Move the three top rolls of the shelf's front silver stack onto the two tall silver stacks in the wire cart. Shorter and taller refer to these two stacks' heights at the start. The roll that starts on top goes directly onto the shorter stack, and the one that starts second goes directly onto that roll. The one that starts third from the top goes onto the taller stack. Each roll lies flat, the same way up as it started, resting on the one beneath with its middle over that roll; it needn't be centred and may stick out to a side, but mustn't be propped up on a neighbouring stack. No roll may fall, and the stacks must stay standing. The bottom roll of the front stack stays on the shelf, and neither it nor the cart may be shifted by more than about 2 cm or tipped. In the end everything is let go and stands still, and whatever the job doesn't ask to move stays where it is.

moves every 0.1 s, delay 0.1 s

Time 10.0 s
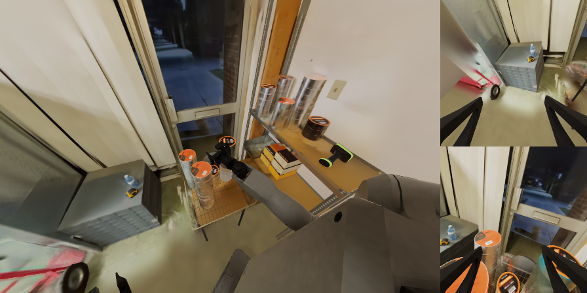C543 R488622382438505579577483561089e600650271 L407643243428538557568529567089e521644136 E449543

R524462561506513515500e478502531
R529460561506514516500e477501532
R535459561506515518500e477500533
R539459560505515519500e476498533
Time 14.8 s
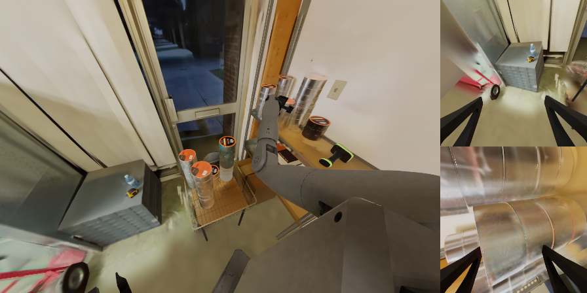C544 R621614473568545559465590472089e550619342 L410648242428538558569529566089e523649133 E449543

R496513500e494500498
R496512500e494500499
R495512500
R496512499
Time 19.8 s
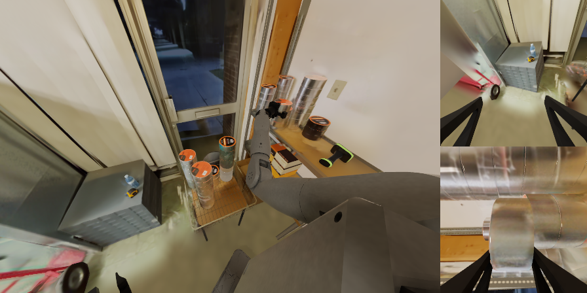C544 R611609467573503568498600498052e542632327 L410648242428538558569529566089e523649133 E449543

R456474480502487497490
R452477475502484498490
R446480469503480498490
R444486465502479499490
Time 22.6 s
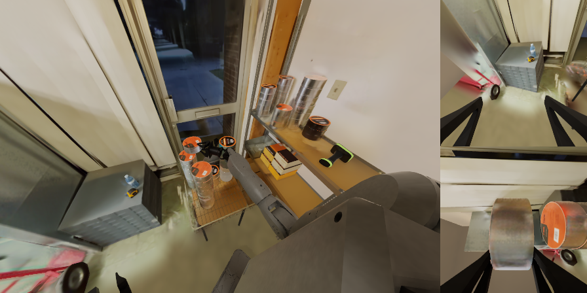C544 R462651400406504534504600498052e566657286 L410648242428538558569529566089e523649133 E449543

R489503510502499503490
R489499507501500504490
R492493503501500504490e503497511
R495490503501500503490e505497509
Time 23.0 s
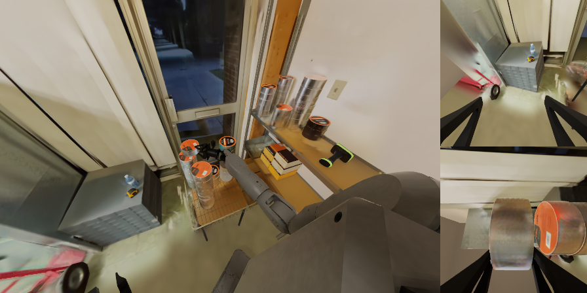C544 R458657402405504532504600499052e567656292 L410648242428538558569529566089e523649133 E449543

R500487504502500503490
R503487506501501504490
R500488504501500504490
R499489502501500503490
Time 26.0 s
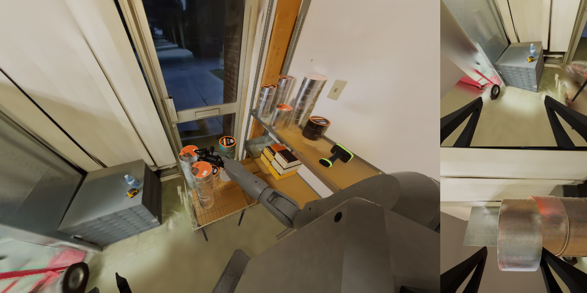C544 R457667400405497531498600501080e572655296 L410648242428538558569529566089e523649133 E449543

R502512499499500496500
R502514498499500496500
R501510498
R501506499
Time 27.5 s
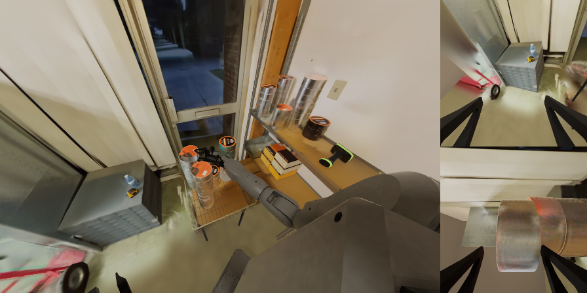C544 R457669400405500531500600500085e572655295 L410648242428538558569529566089e523649133 E449543

R520504493
R519494494
R514486496
R506475498
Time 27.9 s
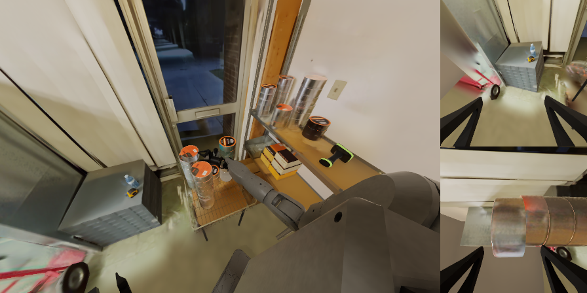C544 R464671398405501532501600500085e577656293 L410648242428538558569529566089e523649133 E449543

R500469500
R494471502e503498506
R490478503e500497509
R488487505
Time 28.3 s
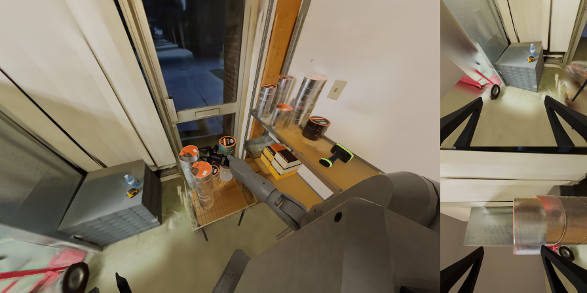C544 R464662398405501532501600500085e579656292 L410648242428538558569529566089e523649133 E449543

R487491506
R485494505
R486496506
R487496505
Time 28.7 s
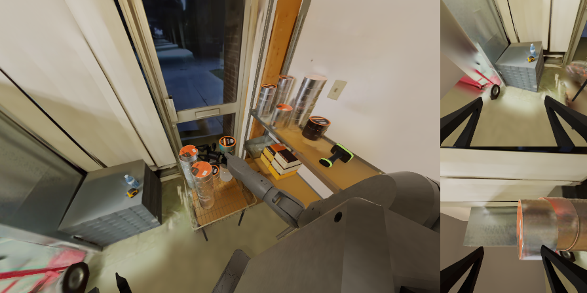C544 R460660400405501531501600500085e577655296 L410648242428538558569529566089e523649133 E449543

R488496505
R490496503
R492497502
R496498501
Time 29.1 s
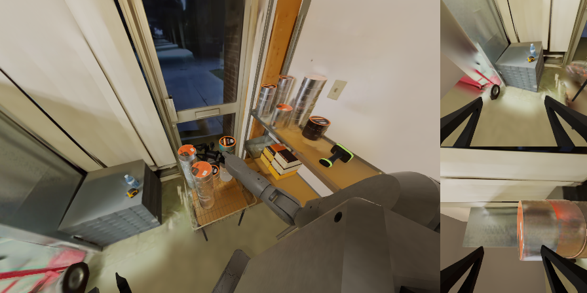C544 R457659402405501532501600500085e574654298 L410648242428538558569529566089e523649133 E449543

R497498500
R498498500
R498498500
R498498500
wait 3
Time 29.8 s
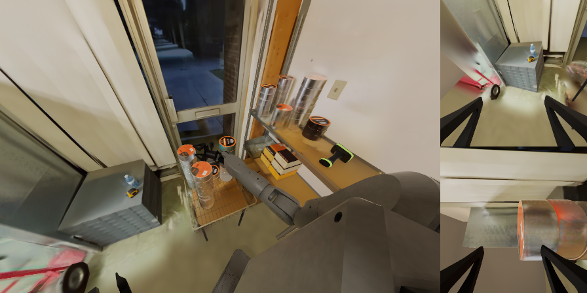C544 R456659402405501532501600500085e573654297 L410648242428538558569529566089e523649133 E449543

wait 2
R510495497
R520491493
R533483489
R543482486499501499500
R551472490499505498500
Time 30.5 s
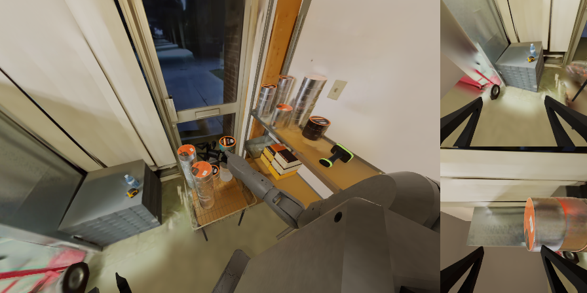C544 R463653399405499532499600500085e579655294 L410648242428538558569529566089e523649133 E449543

R555463494500508497500
R556459504500513497505
R555460510499517497505
R553465518497520497500
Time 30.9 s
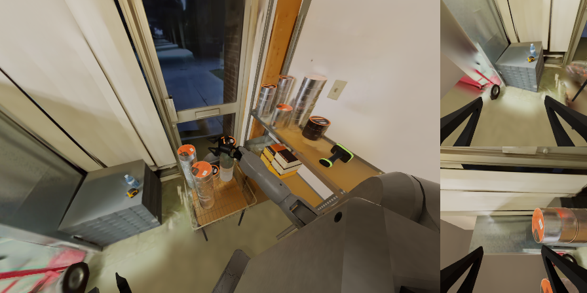C544 R485638401411503546503600500088e591656286 L410648242428538558569529566089e523649133 E449543

R551468520497522497500
R548472522496523496500
R547473523497523497500
R547476526497523497500
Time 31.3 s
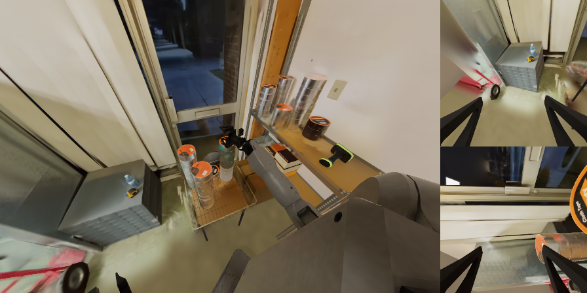C544 R505626410430509571507600494089e592656282 L410648242428538558569529566089e523649133 E449543

R547478527496523497500
R545479527496523498500
R545478527496523499500
R546482527495523499500
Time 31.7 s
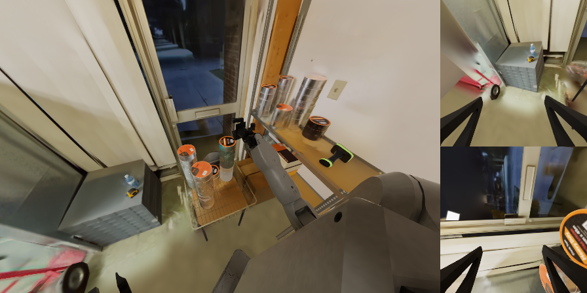C544 R524618421458516589507599486089e588657284 L410648242428538558569529566089e523649133 E449543

R547483527496523499500
R547484528496524499500
R547488528495524499500
R549489529494523500500
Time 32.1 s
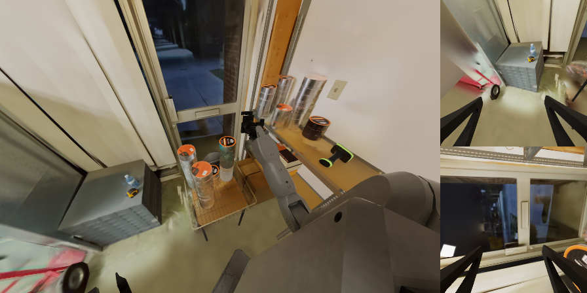C544 R543613432490523597502597477089e581655292 L410648242428538558569529566089e523649133 E449543

R550489529495523501500
R551491529495524501500
R551494528494524501500
R552496528494523502500
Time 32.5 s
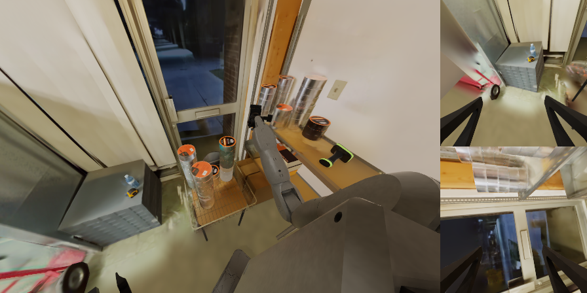C544 R562610443522530593493595471089e575651304 L410648242428538558569529566089e523649133 E449543

R555496528495523503500e472481535
R557500527495524503500e452478534
R558504527495525504500e442472538
R554514526494524506500e450469538
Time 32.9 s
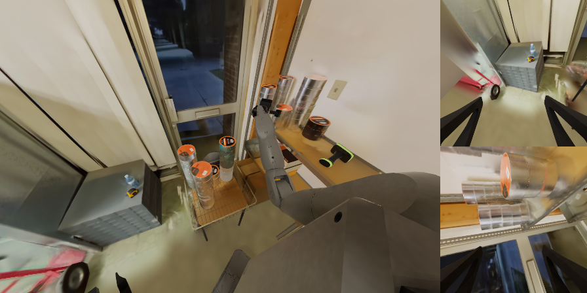C544 R585607453548534581483594470089e566644317 L410648242428538558569529566089e523649133 E449543

R555518526493523506500e459464540
R551516523495519506500e469466537
R543513519496515505500e476469531
R529508513498509503500e481477522
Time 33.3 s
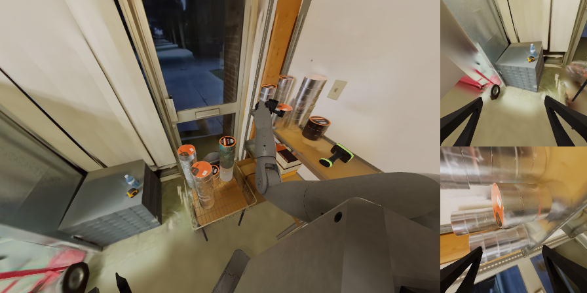C544 R601614460564543564470590469089e553636327 L410648242428538558569529566089e523649133 E449543

R516504507499504502500
R506502503
R503502500e494497502
R501503500e493498500
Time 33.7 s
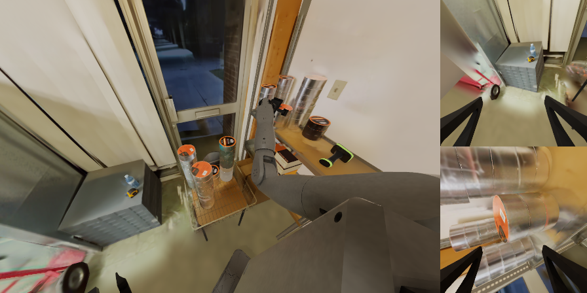C544 R608614463567544560466590471089e549629333 L410648242428538558569529566089e523649133 E449543

R500503500
hold
hold
hold
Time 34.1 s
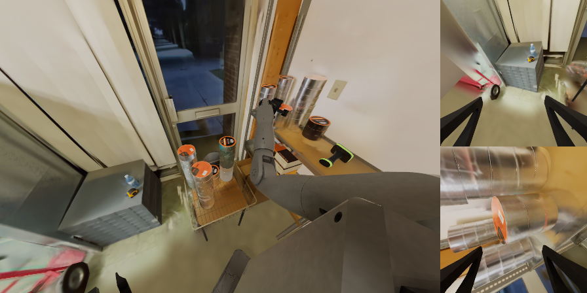C544 R609614463567545559466589471089e548629333 L410648242428538558569529566089e523649133 E449543

hold
R506507505
R511513510
R514517513e491486511
R517514513e489483513
R511511514500501502500
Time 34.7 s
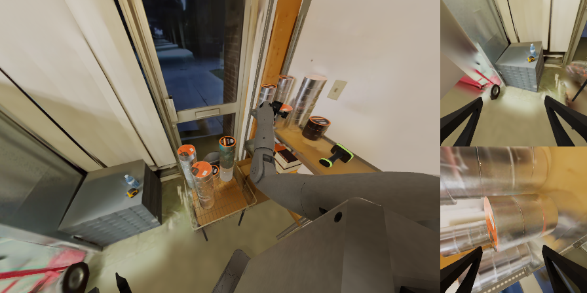C544 R612620466567545559467589469089e548628334 L410648242428538558569529566089e523649133 E449543

R507510516
R512513514
R518509512e505488512
R513512506e501492507
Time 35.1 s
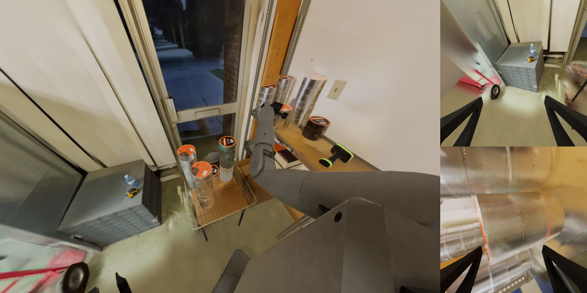C544 R617626472566546559466589469089e547623339 L410648242428538558569529566089e523649133 E449543

R503515503
R498517501
R498518500
R499516499
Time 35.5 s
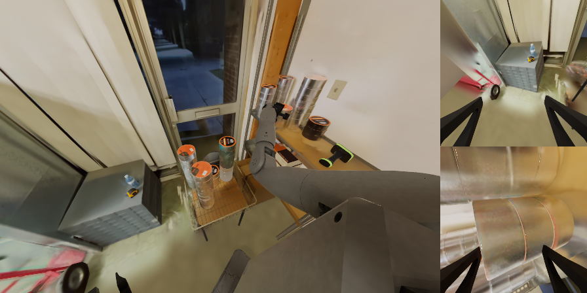C544 R620627474568543559467590472090e548621340 L410648242428538558569529566089e523649133 E449543

R499515498498500502500
R499514497497500503500
R499514497497500503500
R499514497498500502500
R498514497498500502500
R499514498498500502500
R498513498498500503500
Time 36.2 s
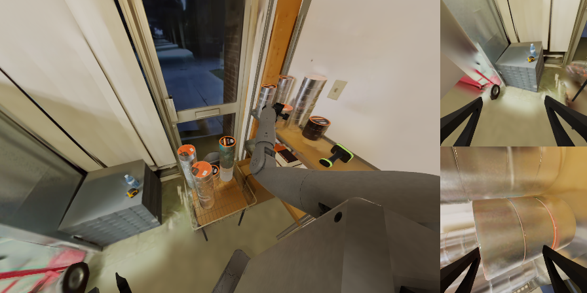C544 R620627474568542560468591473091e548621340 L410648242428538558569529566089e523649133 E449543

R495512496500500500500
R493513494503500496500
R491513492506500493492
R488512491507499491492
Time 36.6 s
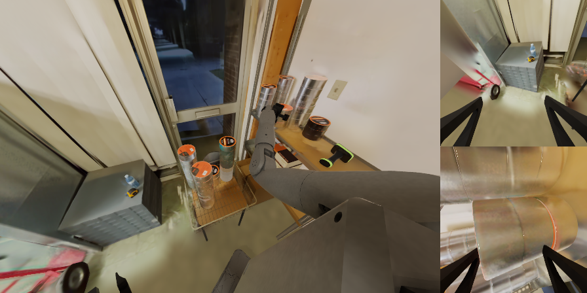C544 R620627473570536561473593477090e547623338 L410648242428538558569529566089e523649133 E449543

R487510491508499491488
R487511491508500491493
R487507492507500491490
R487503494507499492494
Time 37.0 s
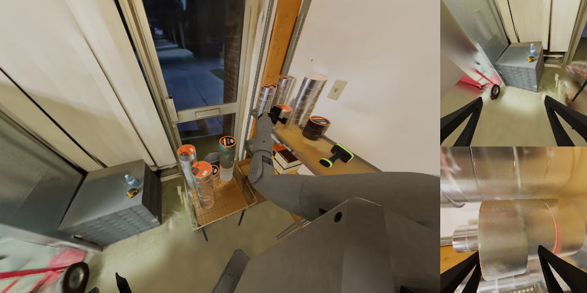C544 R618626471575515564488599490076e546629332 L410648242428538558569529566089e523649133 E449543

R490496497506499493494e492504493
R493489499506499493500e492500497
R495488502505499495500
R498489503505499496500
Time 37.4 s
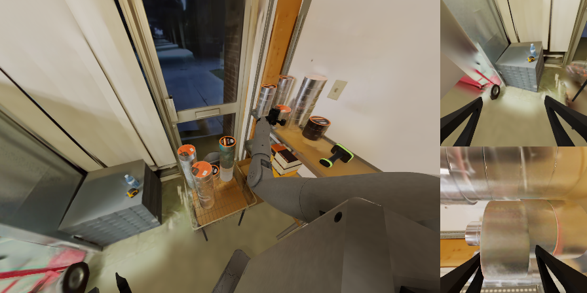C544 R617626469575503566498600498069e545631330 L410648242428538558569529566089e523649133 E449543

R499490503503500497500
R499491502
R499491502
R498492502
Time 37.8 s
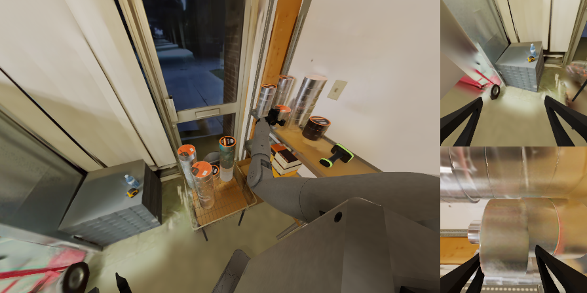C544 R616625469575500566500600500069e544631329 L410648242428538558569529566089e523649133 E449543

R498492502
R499494501
R500495500
R500496500
R500497500
R500497500
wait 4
R498497495
R496494490
R498494492501500500494
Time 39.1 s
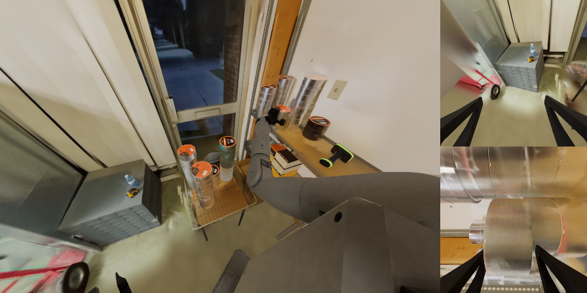C544 R616623469576499565500600501069e544631329 L410648242428538558569529566089e523649133 E449543

R497501497500499500494
R499503499
hold
hold
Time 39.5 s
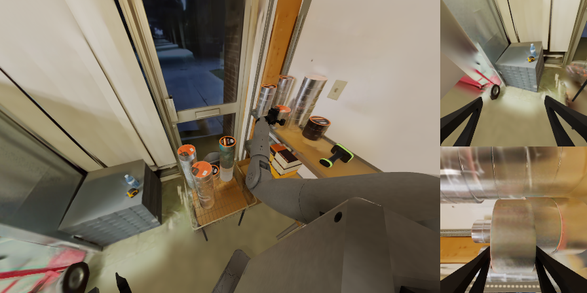C544 R615623468575500566499600500062e543632328 L410648242428538558569529566089e523649133 E449543

hold
R501500500500500499460
R501500500500500500460
R500500500500500500460
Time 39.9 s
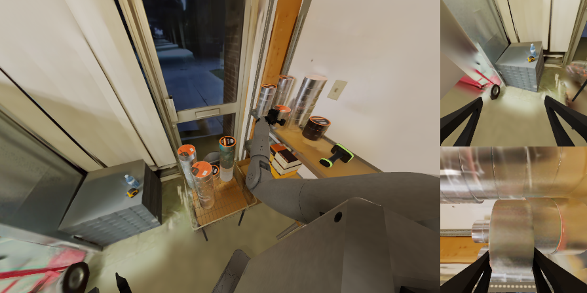C544 R615623467575500566500600501052e543632328 L410648242428538558569529566089e523649133 E449543

R500501500500500500460
R500500500500500500460
R493494498
R486488497500498500490
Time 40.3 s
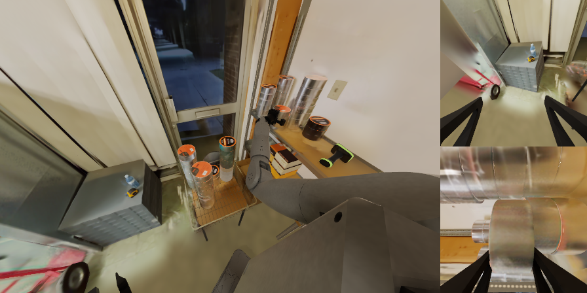C544 R615623467575500566500600500052e543632327 L410648242428538558569529566089e523649133 E449543

R474481491501493499490
R465478487501490498490
R456478479502486497490
R451483474502483498490
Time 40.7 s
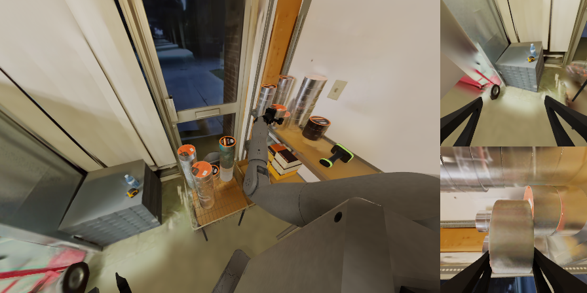C544 R604619464567502574498600499052e539636320 L410648242428538558569529566089e523649133 E449543

R445487467502479498490
R443490464502478499490
R442492463502477499490
R443495464502477499490
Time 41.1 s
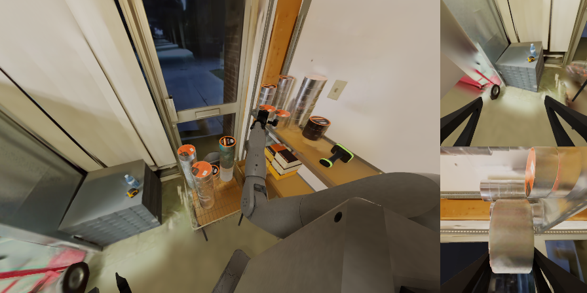C544 R581617452542502591499600498052e535645302 L410648242428538558569529566089e523649133 E449543

R444496465502477499490e518523454
R446496465502477499490e527522458
R446498466502475498490e532520461
R448500465502475498490
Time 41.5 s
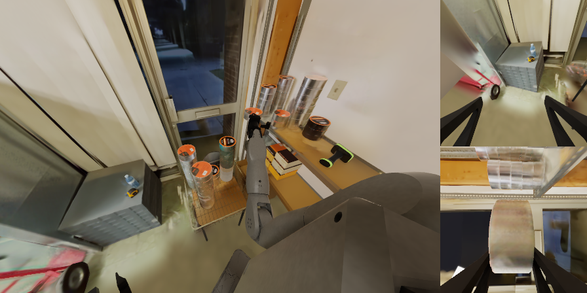C544 R557617440510502599499600498052e540653285 L410648242428538558569529566089e523649133 E449543

R449504468501476499490
R447501470502477500490e532511478
R444499472503477501490e539510484
R446500472503476500490
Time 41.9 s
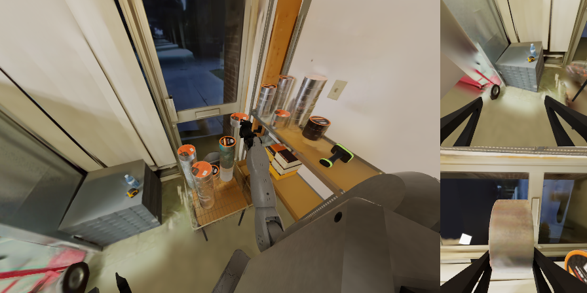C544 R534621428476503597500600497052e549657274 L410648242428538558569529566089e523649133 E449543

R450503474503476499490
R450503476502477500490e530504501
R442502477503476502490e531502508
R442505478503475501490
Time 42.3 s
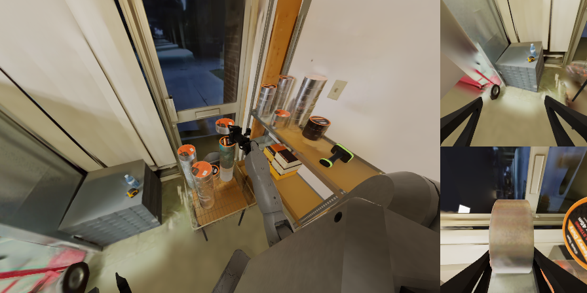C544 R512625416445503583501600497052e561660271 L410648242428538558569529566089e523649133 E449543

R445509481502477501490
R443509482502477501490
R439508483502476502490
R436507484501476503490
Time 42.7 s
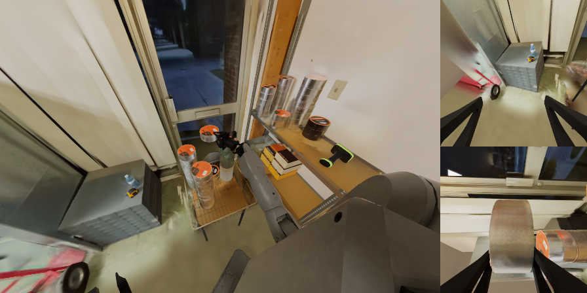C544 R489633407420504560503600498052e567659276 L410648242428538558569529566089e523649133 E449543

R444506491501481503490
R450505495502485503490e502492535
R461503499502489503490e506492532
R472503503502492502490
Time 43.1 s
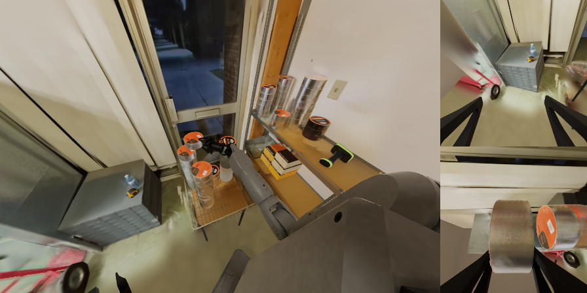C544 R465640400407504536503600499052e565658285 L410648242428538558569529566089e523649133 E449543

R485499509501497503490
R486496507501499503490
R491491503501499503490e506497512
R495489502501499503490e508497510
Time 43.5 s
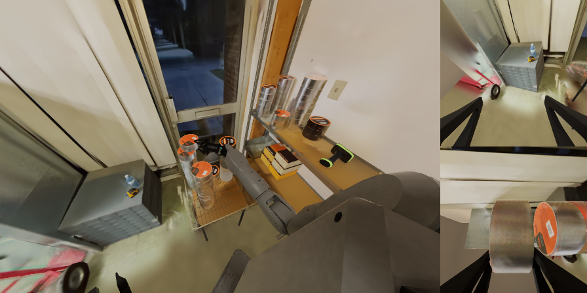C544 R459645402405504532504600499052e565656292 L410648242428538558569529566089e523649133 E449543

R502488504502500503490
R505489506501502503490
R501491503501501503490
R499491501
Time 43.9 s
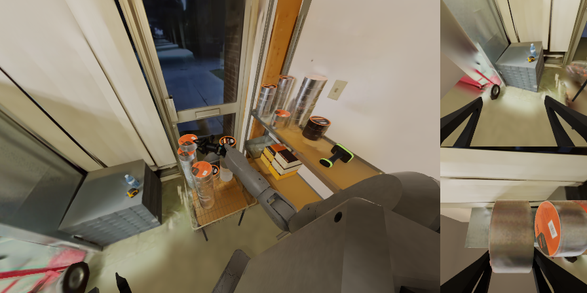C544 R458644402405504532504600499052e567655294 L410648242428538558569529566089e523649133 E449543

R499491501
R499493500
R499495500
R500496500
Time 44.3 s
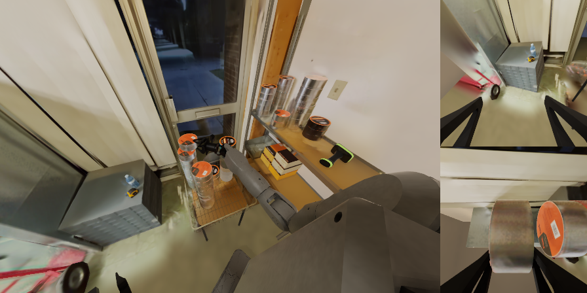C544 R458643402405502532502600500052e567655294 L410648242428538558569529566089e523649133 E449543

hold
hold
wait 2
R500505500
R499510499
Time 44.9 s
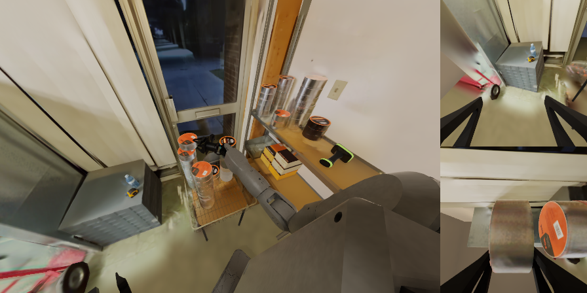C544 R458642402405501532501600500052e567655294 L410648242428538558569529566089e523649133 E449543

R499518498
R499526497e512500503
R500529497e515499503
R502531497
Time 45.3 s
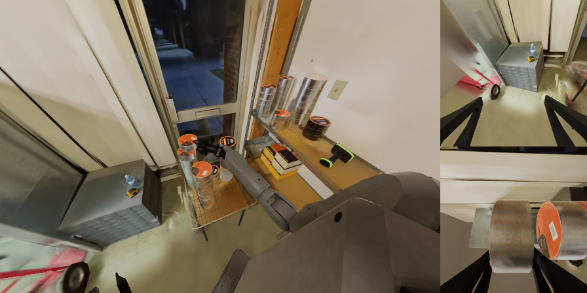C544 R457646401405499532499600500052e568655293 L410648242428538558569529566089e523649133 E449543

R505524502
R503519502
R501516500
R501515500e508499505
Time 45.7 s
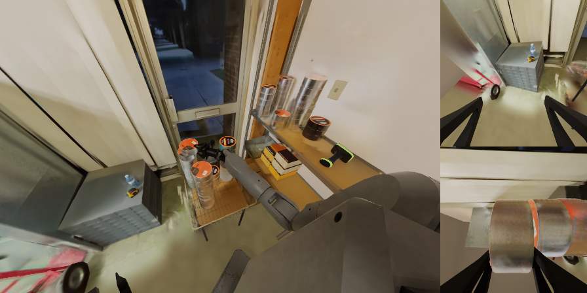C544 R458654401405500532500600500052e571655294 L410648242428538558569529566089e523649133 E449543

R501513500e509498505
R503511501
R503508501
R502508501
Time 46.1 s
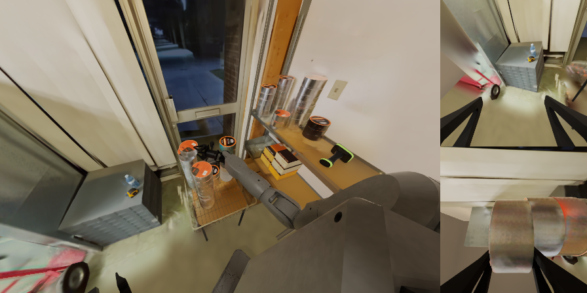C544 R457657400405500532500600500052e572655295 L410648242428538558569529566089e523649133 E449543

R502508500499500499535
R501508500499500498535
R501508500500500498531
R501511500500500497511
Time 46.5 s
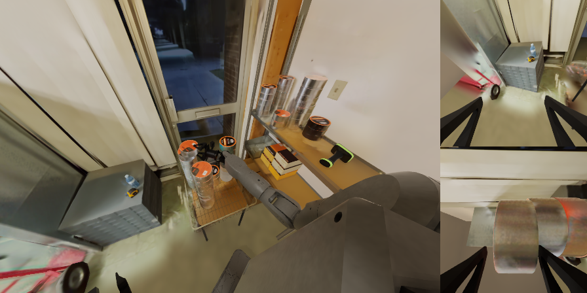C544 R457656401405498532498600500080e572655295 L410648242428538558569529566089e523649133 E449543

R502512499499500497500
R502510499499500497500
R501508499
R500504499
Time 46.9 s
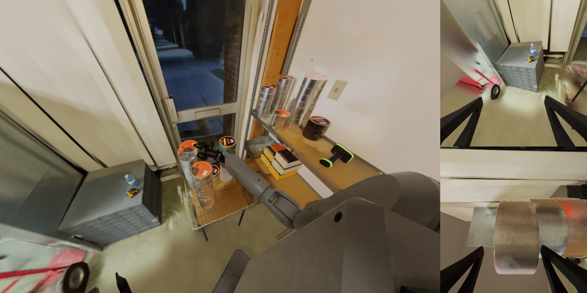C544 R457656401405498532498600500085e572655295 L410648242428538558569529566089e523649133 E449543

R500503500
R500502500
hold
hold
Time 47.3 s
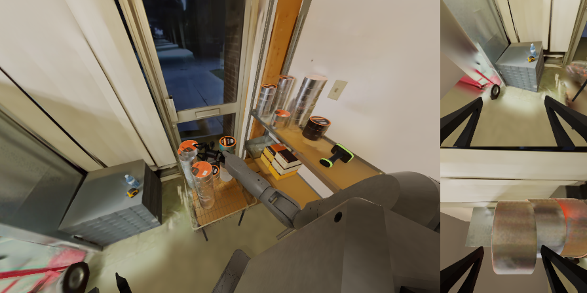C544 R457656401405499532499600500085e572655295 L410648242428538558569529566089e523649133 E449543

hold
R506501498
R512501496
R521503493
R527502491
